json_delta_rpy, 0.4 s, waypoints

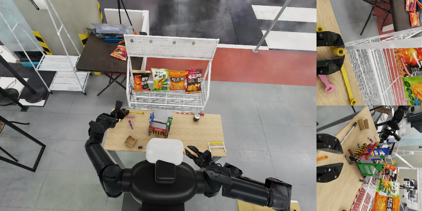R 267 -186 192, 69 58 -43, 64 -77 0, 23. L 657 302 19, 67 -25 -70, -35 -94 0, 20. Camera -125 42 1408, 52 -1 -85, 2 -100 3

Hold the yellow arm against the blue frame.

{"right": {"position": {"x": 10.1, "y": 27.8, "z": 5.6}, "rotation": {"roll": 2.4, "pitch": -1.1, "yaw": 2.0}, "grip": 0.34}, "left": {"position": {"x": -10.2, "y": 5.9, "z": 23.1}, "rotation": {"roll": -2.0, "pitch": 0.9, "yaw": -1.0}, "grip": 0.00}}
